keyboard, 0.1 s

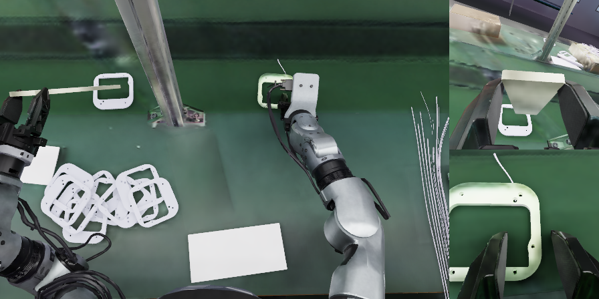R 179 694 311, 5 65 76, 100 1 -8, 35. L -283 483 214, 12 11 99, 95 -31 -8, 44. Camera 700, 3 97 26, 100 -3 0

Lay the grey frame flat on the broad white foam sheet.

R> a1 r1 w1 x1 L> x44
